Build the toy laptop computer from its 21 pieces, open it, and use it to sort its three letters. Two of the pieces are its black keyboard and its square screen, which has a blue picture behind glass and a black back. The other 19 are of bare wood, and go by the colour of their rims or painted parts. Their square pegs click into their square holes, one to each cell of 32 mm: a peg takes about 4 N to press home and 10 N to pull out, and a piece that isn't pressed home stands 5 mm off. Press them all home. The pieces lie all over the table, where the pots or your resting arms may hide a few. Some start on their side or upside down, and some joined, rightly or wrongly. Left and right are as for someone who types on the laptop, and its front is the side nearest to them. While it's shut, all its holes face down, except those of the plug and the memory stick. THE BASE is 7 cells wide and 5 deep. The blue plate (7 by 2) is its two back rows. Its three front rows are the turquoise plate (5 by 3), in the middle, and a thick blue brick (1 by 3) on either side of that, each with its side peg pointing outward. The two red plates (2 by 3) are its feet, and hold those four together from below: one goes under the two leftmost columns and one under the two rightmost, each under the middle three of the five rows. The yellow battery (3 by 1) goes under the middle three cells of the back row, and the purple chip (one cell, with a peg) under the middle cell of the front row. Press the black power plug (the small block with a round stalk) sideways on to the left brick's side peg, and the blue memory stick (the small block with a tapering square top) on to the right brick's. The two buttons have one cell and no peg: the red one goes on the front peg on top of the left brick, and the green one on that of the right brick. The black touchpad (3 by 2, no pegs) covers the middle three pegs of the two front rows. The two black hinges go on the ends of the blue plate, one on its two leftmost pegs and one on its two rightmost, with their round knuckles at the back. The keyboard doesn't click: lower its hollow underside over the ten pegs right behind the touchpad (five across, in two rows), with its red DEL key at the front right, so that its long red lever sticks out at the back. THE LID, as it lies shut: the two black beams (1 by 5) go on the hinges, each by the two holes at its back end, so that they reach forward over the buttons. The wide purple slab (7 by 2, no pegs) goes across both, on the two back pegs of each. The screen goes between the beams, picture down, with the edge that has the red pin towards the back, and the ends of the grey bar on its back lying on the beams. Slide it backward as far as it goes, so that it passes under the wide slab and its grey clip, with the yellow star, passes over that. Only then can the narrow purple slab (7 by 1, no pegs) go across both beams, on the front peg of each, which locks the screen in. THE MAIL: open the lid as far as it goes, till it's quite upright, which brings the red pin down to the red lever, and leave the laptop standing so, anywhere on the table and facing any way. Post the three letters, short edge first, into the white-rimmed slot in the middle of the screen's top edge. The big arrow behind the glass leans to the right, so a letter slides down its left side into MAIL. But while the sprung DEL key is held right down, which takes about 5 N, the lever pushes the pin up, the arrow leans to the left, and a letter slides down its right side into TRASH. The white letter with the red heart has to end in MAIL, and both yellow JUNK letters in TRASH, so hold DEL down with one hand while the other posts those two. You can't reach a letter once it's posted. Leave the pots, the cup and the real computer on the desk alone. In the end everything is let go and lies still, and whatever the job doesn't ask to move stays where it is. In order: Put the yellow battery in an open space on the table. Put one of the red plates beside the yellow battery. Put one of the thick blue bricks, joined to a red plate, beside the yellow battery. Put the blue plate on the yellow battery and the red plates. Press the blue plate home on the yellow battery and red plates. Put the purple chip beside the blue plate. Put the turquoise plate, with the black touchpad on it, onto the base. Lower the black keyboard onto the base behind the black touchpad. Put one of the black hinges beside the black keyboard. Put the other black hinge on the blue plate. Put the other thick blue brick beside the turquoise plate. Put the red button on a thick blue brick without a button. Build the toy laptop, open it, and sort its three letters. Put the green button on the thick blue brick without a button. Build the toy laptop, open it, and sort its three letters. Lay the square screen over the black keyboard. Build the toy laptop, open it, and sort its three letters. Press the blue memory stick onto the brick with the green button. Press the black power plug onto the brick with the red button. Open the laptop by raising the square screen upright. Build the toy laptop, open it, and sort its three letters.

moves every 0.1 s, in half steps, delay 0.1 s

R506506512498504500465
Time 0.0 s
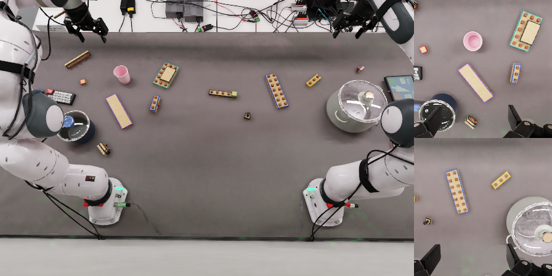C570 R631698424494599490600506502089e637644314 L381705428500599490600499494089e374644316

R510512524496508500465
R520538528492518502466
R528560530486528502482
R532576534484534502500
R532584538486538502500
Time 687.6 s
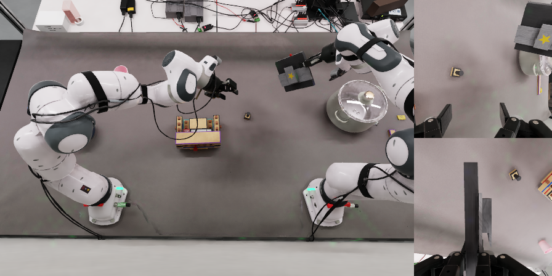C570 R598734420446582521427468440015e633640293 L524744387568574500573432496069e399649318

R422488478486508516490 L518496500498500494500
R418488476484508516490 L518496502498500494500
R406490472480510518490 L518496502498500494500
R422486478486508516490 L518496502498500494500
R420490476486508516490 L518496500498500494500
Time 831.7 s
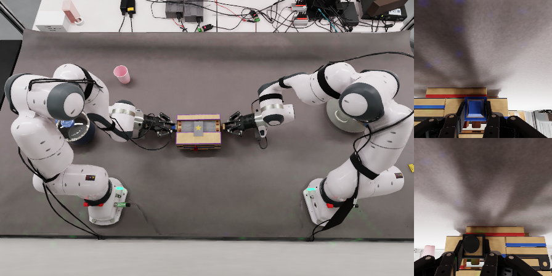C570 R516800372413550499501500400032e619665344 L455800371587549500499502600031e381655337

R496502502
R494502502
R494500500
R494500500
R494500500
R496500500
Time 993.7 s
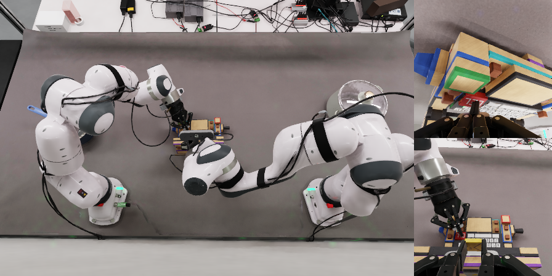C570 R486746339498572570600498504024e598651298 L472793362539570439585499553001e404658332

R500508500 L494526490
R500506500 L494526490
R500506500 L494526490
R498504500 L494526490
R498502500502500502490 L494526490
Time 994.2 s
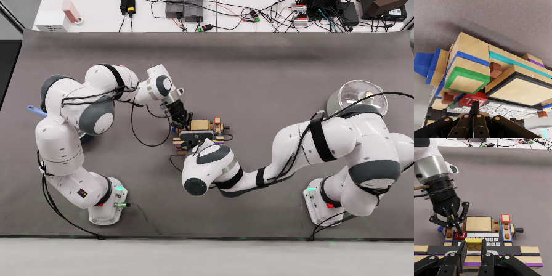C570 R486747339499572570600498504024e597651299 L472793362539570439585499553001e404658332

L494526490
L494526490
L494526490
L494526490
L494526490
L494526490
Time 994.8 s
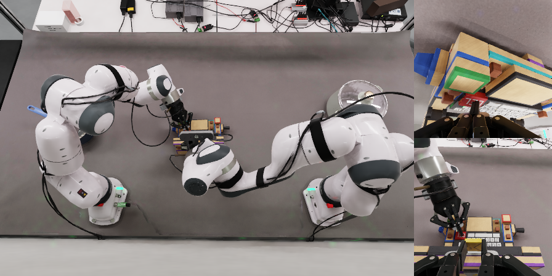C570 R486747339498572570600499503024e597651299 L472793362539570439585499553001e404658332

L494526490
L494526490
L494526490
L494526490
L494526490
L494526490
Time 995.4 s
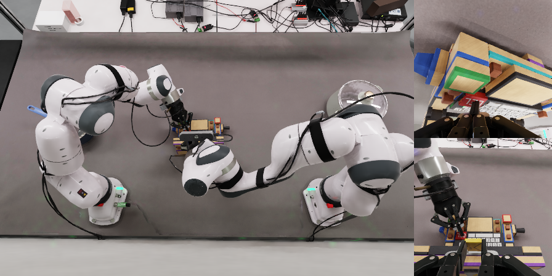C570 R486747339498571570600499504024e597651299 L472793362539570439585499553001e404658332

L494526490
L494526490
R504506498 L494526490
R504512498 L494526490
R504514498 L494526490
R502514498 L494526490
R500512500 L494526490
R498510500 L494526490
R498508500 L494526490
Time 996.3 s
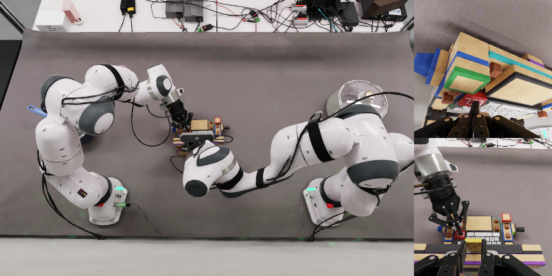C570 R486749339498571570600499503024e596651299 L472793362539570439585499553001e404658332

R498508500 L494526490
R498506498502500502490 L494526490
R498506498 L494526490
R500506498 L494526490
L494526490
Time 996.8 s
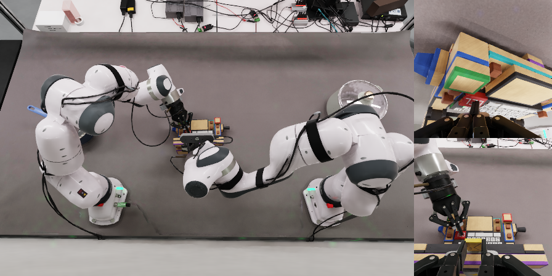C570 R486750339498570571600500503024e596652299 L472793362539570439585499553001e404658332

L494526490
L494526490
L494526490
L494526490
L494526490
L494526490
L494526490
L494526490
L494526490
L494526490
L494526490
R500498500500500500516 L494526490
R500498500500500500516 L494526490
R500498500500500500516 L494526490
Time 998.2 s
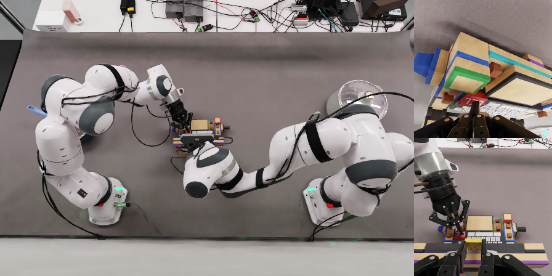C570 R486751339498570571600500504031e596652299 L472793362539570439585499553001e404658332

R500498500500500500509 L494526490
L494526490
L494526490
L494526490
L494526490
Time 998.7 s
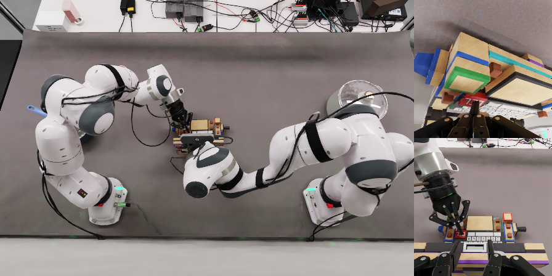C570 R486751339498570571600500504040e596651299 L472793362539570439585499553001e404658332

L494526490
L494526490
L494526490
R496470502500500504500 L494526490
R492444502502500506500 L494526490
R494414498504500508500 L494526490
R500394492504498508500 L494526490
R516392478502498502540 L494526490
R530398466500498498540 L494526490
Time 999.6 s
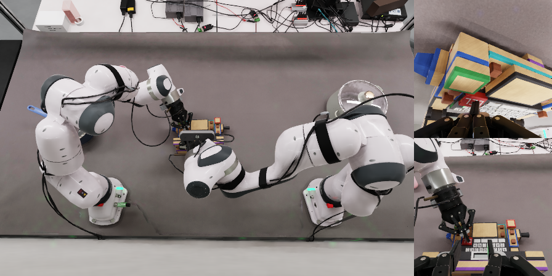C570 R484738339492568573600506505041e600649296 L472793362539570439585499553001e404658332

R538428462496500492540 L494526490
R538458464494502490536 L494526490
R538482472494502488524 L494526490
R534496476494502488512 L494526490
R532500480494502488500 L494526490
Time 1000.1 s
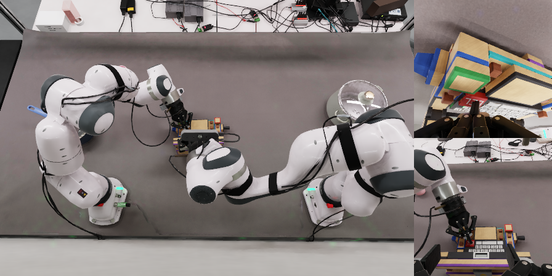C570 R486727334492568573600506505089e606646293 L472793362539570439585499553001e404658332

R532502480494502486500 L494526490
R532502478494502486500 L494526490
R530500480494502488500 L494526490
R526500484494502490500 L494526490
R522498488494502490500 L494526490
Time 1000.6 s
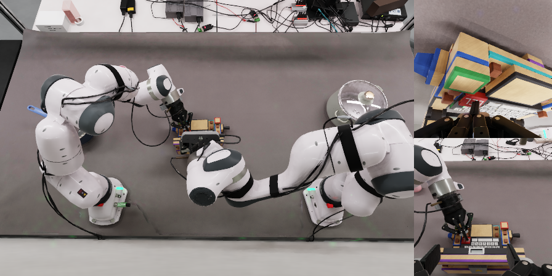C570 R488728333494569572600504504089e606646292 L472793362539570439585499553001e404658332

R522498490494502492500 L494526490
R522498490494502492500 L494526490
R520498490496502492500 L494526490
R520498490496502492500 L494526490
R520498490496502492500 L494526490
R520498490496502492500 L494526490
R520498490496502492500 L494526490
R520498490496500492500 L494526490
R516498490496500494500 L494526490
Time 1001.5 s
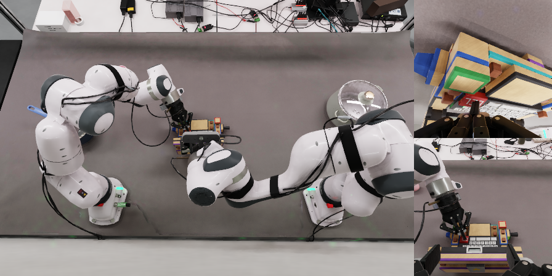C570 R489728332496569572600502504089e607646292 L472793362539570439585499553001e404658332

R510498494 L494526490
R508500498 L494526490
R508502498 L494526490
R508502498 L494526490
R508502498 L494526490
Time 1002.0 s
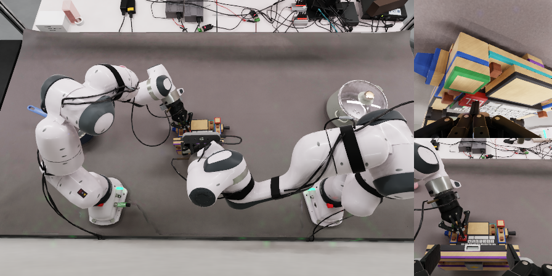C570 R490728331497570571600501504089e607646292 L472793362539570439585499553001e404658332

R506500500 L494526490
R504500500 L494526490
L494526490
L494526490
L494526490
L494526490
L494526490
L494526490
L494526490
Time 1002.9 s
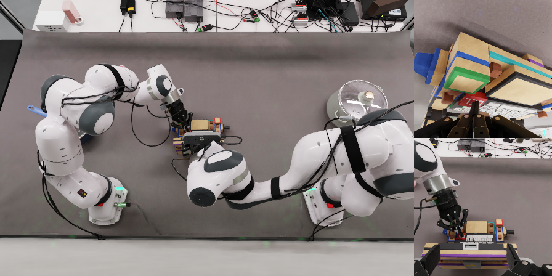C570 R491728331497570571600500504089e607646292 L472793362539570439585499553001e404658332

L494526490
L494526490
L494526490
L496520494
L498512496
L498506498500500502500
L500498498
L498490498
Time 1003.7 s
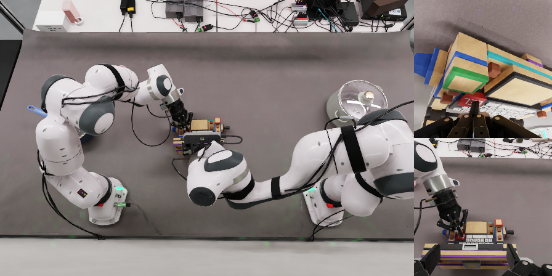C570 R491728331497570571600500504089e607646292 L472793362539570440585499553001e404659332

L498482498
L498468502500500500500
L498456504
L496434510502500500500
L492416516502498500500
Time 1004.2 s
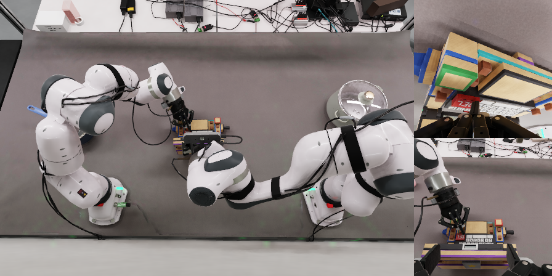C570 R491728331497570571600500504089e607646292 L474791365540570441585496553001e403658331

L478396528502498500500
L464382536
L440382540498500504540
L424386540496500506540
L422412524492502508540
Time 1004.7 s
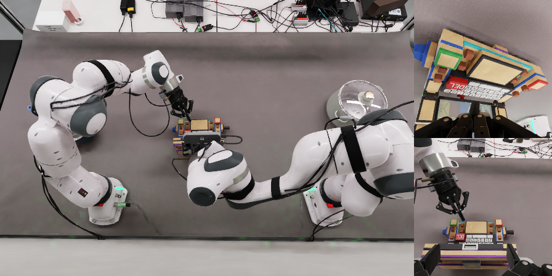C570 R491728331497570571600500504089e607646292 L472776375543571444584492554016e399655329

L432436504490502510540
L444456490490502510540
L456468482490502510540
L460468480490502510532
L460468482492502510519
